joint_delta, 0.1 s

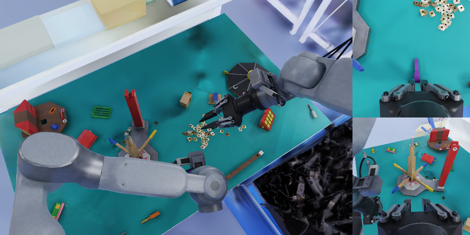R joints -113 -48 56 94 80 11 -52, 466 -103 243, 0 72 -69, 100 3 3, 23. L joints -16 -80 80 -103 -151 -15 -76, 352 -70 17, 25 1 -97, 4 -100 0, 11. Camera 167 11 906, 45 -5 -89, -12 -99 0

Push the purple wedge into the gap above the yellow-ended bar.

R500500500500500500500501 L468508471472473502469489
